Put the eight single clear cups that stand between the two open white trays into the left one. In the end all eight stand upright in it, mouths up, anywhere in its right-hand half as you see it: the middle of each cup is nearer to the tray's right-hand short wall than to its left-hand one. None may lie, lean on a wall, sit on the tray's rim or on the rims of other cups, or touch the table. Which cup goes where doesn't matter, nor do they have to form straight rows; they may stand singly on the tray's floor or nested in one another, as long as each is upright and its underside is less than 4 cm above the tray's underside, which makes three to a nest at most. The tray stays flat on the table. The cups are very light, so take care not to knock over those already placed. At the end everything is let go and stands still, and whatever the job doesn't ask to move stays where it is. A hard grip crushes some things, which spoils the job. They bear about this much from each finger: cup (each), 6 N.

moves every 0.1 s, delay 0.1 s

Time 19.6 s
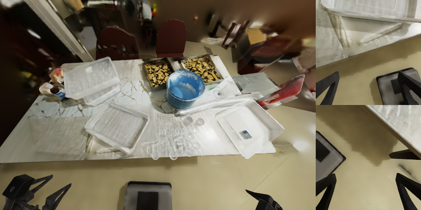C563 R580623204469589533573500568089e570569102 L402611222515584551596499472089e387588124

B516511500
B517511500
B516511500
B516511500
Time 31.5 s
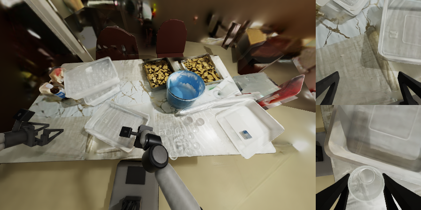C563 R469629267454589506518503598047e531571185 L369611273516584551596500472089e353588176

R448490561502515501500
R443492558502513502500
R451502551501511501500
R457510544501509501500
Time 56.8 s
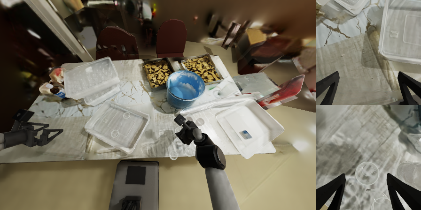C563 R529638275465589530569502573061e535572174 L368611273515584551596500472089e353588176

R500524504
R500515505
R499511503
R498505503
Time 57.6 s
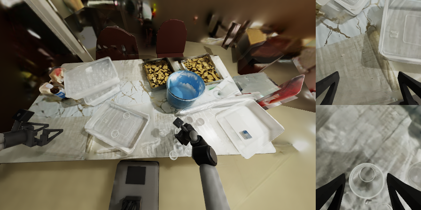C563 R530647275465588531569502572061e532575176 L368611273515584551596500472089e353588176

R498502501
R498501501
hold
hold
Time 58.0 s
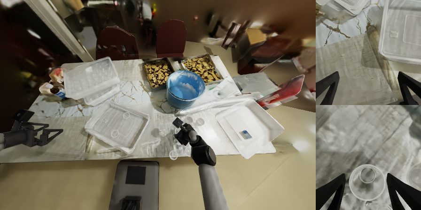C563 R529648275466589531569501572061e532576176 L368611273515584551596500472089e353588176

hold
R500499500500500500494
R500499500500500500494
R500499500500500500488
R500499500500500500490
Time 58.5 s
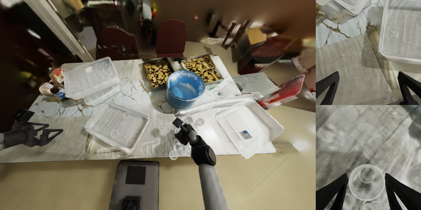C563 R529648275466589531569501572054e532576176 L368611273515584551596500472089e353588176

R500499500500500500493
hold
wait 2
R500496500
R500493500
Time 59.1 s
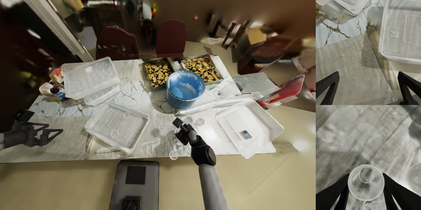C563 R529648275466589532569501572047e532575176 L368611273515584551596500472089e353588176

R500475499
R501460498
R491447500
R476445501499498500500
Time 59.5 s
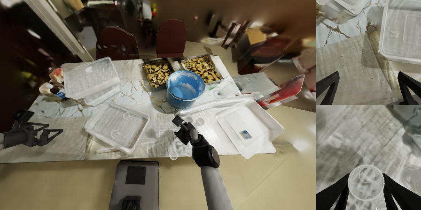C563 R528637276466588533569500572047e534573175 L368611273515584551596500472089e353588176

R449466502499496501500
R437487503499497500500
R427499504499497501500
R427497508501497501500
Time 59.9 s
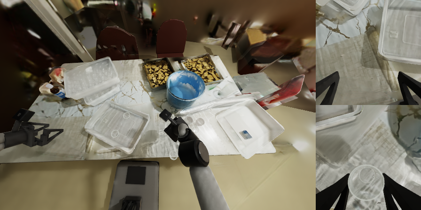C563 R508626278465589530566500575047e535571178 L369611273516584551596500472089e353588176

R430495510501497500500
R428490513502497500500
R428491513502497501500
R428493511502497501500
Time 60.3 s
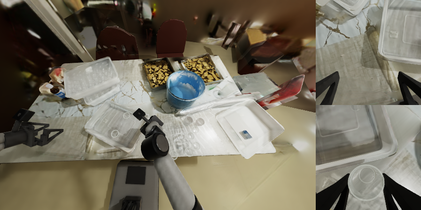C563 R479627280464589528563501578047e526576189 L369611273516584551596500472089e353588176

R429495510
R428494510501498500500
R436503510e460506528
R444511509501498501500
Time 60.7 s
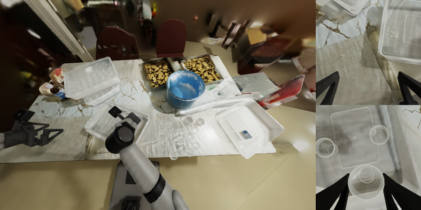C563 R452627284463589528560499580047e512580200 L369611273516584551596500472089e353588176

R467521504
R483524501
R496519499
R500513497
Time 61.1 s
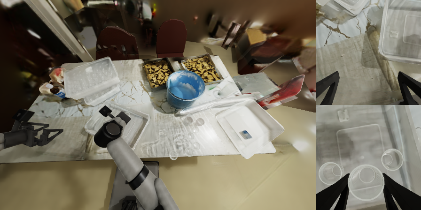C563 R440634287463588528559499581047e503583205 L368611273515584551596500472089e353588176

R497502499
hold
hold
hold
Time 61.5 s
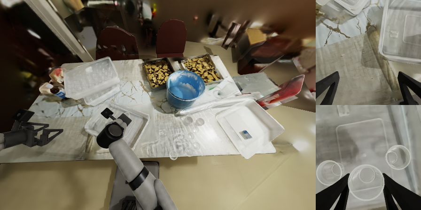C563 R440636285463589527559500581047e502584204 L368611273515584551596500472089e353588176

hold
R499505500
R499509499
R499516498
R499521499499499500500
R499523497
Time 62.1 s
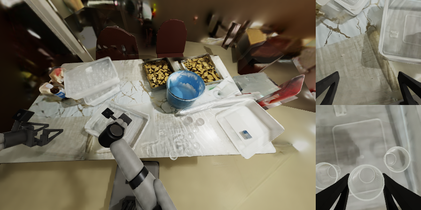C563 R440640287463588528559499581047e501584204 L368611273515584551596500472089e353588176

R499518497
R498511498
R499507499
R500504499
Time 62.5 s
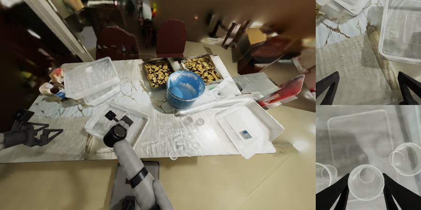C563 R440646286463589527558500581047e500586203 L368611273515584551596500472089e353588176

hold
hold
hold
hold
R500500500500500500516
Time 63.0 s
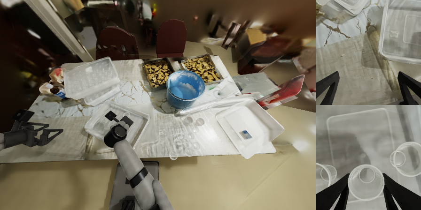C563 R439647286463589527558500581047e500586203 L368611273515584551596500472089e353588176

R500499500500500500516
R500495500500500500510
R500491501
R503473499
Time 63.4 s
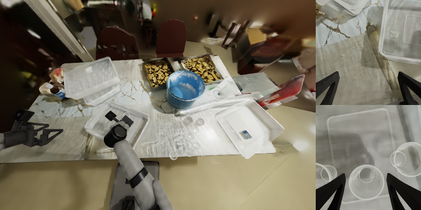C563 R439646286462589527558500581061e500586203 L368611273515584551596500472089e353588176

R508459496
R533462488500494500500
R559477479499489500500
R581496472498486498500
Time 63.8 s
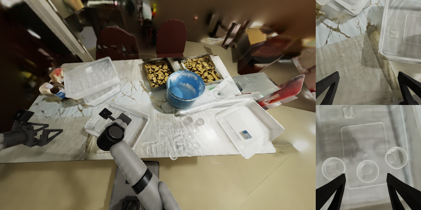C563 R443632283459587527553499585061e509581202 L368611273515584551596500472089e353588175

R586506469497486497500
R580506467497483498500
R579505467498481498500
R579503467498481498500
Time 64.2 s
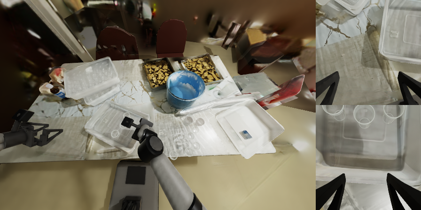C563 R474631273455587517533498594061e532566188 L368611273515584551596500472089e353588176

R578503465497481498500
R579504465496481498500
R580504466497481497500
R578502468497483498500
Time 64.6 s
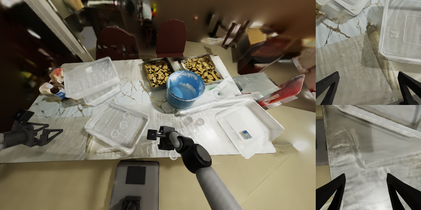C563 R503632261452588504505498600061e543549179 L368611273515584551596500472089e353588176

R576500469497485498500
R569501473498488499500
R562503476499490499500
R541512484499494500500
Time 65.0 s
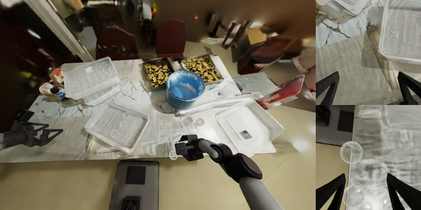C563 R532633250454588493485500599061e545544178 L368611273515584551596500472089e353588176

R522520491
R503517496
R499508499
hold
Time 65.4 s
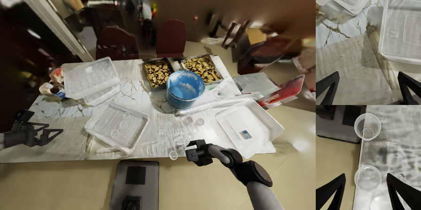C563 R540640245453588491482501598061e543551177 L368611273515584551596500472089e353588176

R502497502
R502496502
R502496502
R502497501
R502497501
R501497501
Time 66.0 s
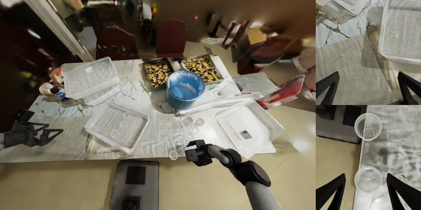C563 R540640245453588491482501598061e543552177 L368611273515584551596500472089e353588176

R500498501
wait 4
R500503501
R500507502
R499512502
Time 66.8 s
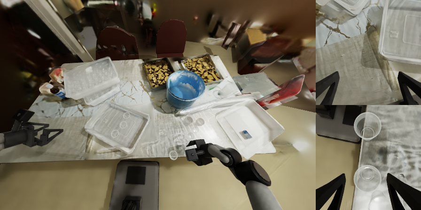C563 R541640245454588490482501598061e543553177 L368611273515584551596500472089e353588176

R499515502
R498513502
R498511501
R499506501
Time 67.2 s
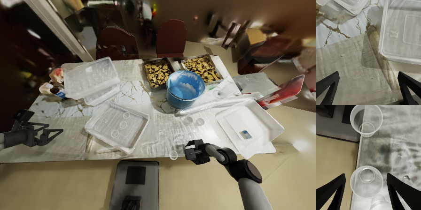C563 R541646246454588490482502598061e541559179 L368611273515584551596500472089e353588176

R500504500
hold
hold
hold
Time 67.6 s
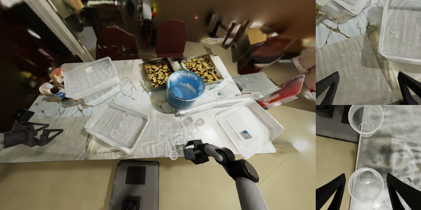C563 R540648246454588490482501598061e540561179 L368611273515584551596500472089e353588176

hold
R500500501500500499494
R500500501500500499494
R500499501500500500488
R499499500500500500490
R500500500500500500494
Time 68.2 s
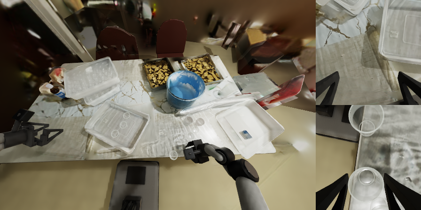C563 R540648246454588490481501598050e540561179 L368611273515584551596500472089e353588176

R500500499
hold
hold
R500496499
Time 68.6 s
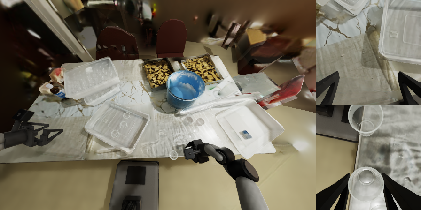C563 R540647246454588490481501598047e540560179 L368611273515584551596500472089e353588176

R500493499
R500475500
R502460500
R494448505500503499500
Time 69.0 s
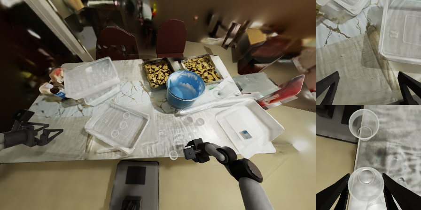C563 R539641247453588491480500598047e542555178 L368611273515584551596500472089e353588176

R485444509499506499500
R464465518499508499500
R452486527499510498500
R437497532500511501500
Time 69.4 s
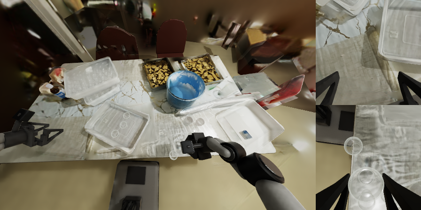C563 R531624254455589495490500600047e545537178 L369611273516584551596500472089e353588176

R434502531500512502500
R435500534501513501500
R434498536502513501500
R433494539503513501500
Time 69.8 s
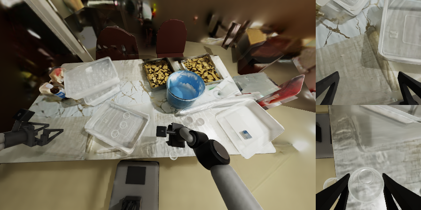C563 R507626266455589502509502600047e543548181 L369611273516584551596500472089e353588176

R433495538502514502500
R432495538502513502500
R432494539502512501500
R433493539502512501500
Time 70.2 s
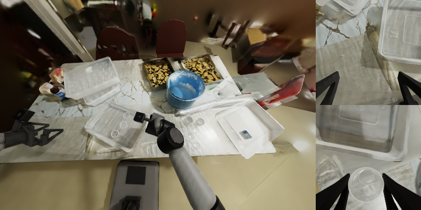C563 R483626280456589511528502596047e532563192 L369611273516584551596500472089e353588176

R433493539502511501500
R441503533502509501500
R448513528501507501500
R470521516500504501500
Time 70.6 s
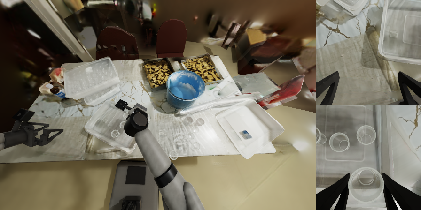C563 R460627295459589520542500591047e516571206 L369611273516584551596500472089e353588176

R484525505500502501500
R497518501
R500512499
R498503500
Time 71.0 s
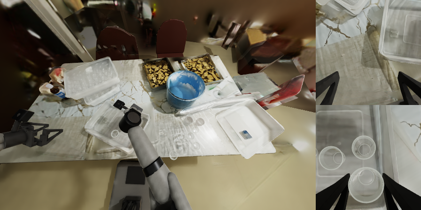C563 R454635297459589520545501589047e508575209 L368611273515584551596500472089e353588176

R498500501
R499499501
R499499501
hold
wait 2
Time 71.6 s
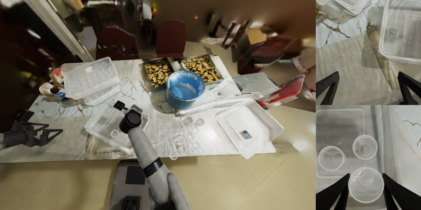C563 R454636297459589520545501589047e508576209 L368611273515584551596500472089e353588176

hold
R500504500
R500509499
R500517499
R501522498
R500523497
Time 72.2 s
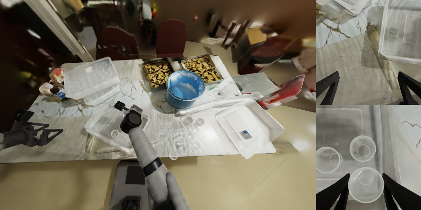C563 R454639298459589521545499590047e507577209 L368611273515584551596500472089e353588176

R500519498
R499511499
R499507499
R500503500
